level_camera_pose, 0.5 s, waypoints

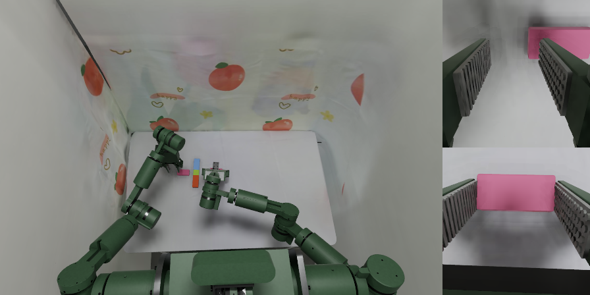R -28 1229 458, 1 90 43, 100 2 -7, 61. L -242 1225 466, 0 100 -7, 100 0 -1, 40. Camera 1271, 0 90 43, 100 0 0
R493807364501590543600502493061 L440806367500600493600500499040

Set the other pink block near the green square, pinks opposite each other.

R493813364501590543600500498058 L440806367500600493600500499043
